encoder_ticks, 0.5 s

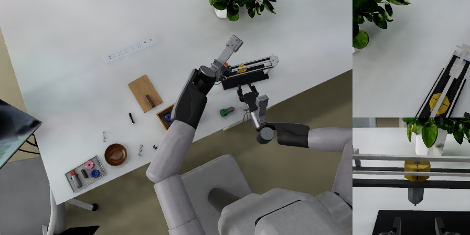R joints 31 55 -87 -95 54 -32 -61, 495 -289 85, 97 -17 -17, -17 -99 1, 42. L joints -82 -2 89 -48 -69 38 -20, 585 -199 221, 30 -64 -70, -91 -42 0, 23. Camera 283 172 1120, 20 -9 -98, -41 -91 0
2406,2672,1063,965,2668,1678,1356,42,1119,2023,3057,1503,1264,2480,1819,23

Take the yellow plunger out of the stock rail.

2441,2634,1082,1044,2725,1694,1427,44,1119,2023,3057,1503,1264,2480,1819,8
